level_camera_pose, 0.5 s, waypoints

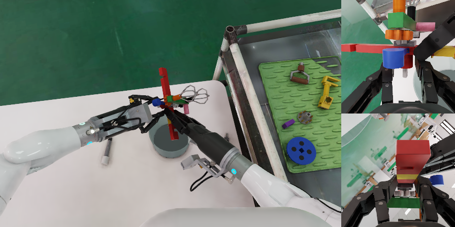R 3 788 345, -67 27 69, -61 -74 -30, 26. L -23 792 374, 72 46 52, 33 43 -84, 32. Camera 1037, 0 92 40, 100 0 0
R501697336433527569439426470026 L494698343572546552533543416032

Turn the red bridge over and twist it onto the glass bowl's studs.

R501697336433527569439426470000 L495698344572546551533543416000
